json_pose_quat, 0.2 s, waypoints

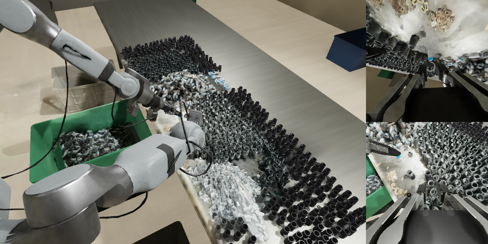R 748 26 61, 42 50 -76, 77 -64 0, 26. L 729 165 71, 70 0 -71, -23 95 -22, 20. Camera 447 -501 765, 29 63 -72, 91 -42 0
{"right": {"position": [0.748, 0.026, 0.061], "rotation": [0.148, -0.849, -0.397, -0.316], "gripper": 0.026}, "left": {"position": [0.729, 0.165, 0.071], "rotation": [0.374, -0.149, 0.914, -0.061], "gripper": 0.020}}

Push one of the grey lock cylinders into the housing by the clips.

{"right": {"position": [0.748, 0.026, 0.062], "rotation": [0.149, -0.849, -0.397, -0.316]}, "left": {"position": [0.726, 0.126, 0.085], "rotation": [0.382, -0.057, 0.922, -0.028], "gripper": 0.000}}
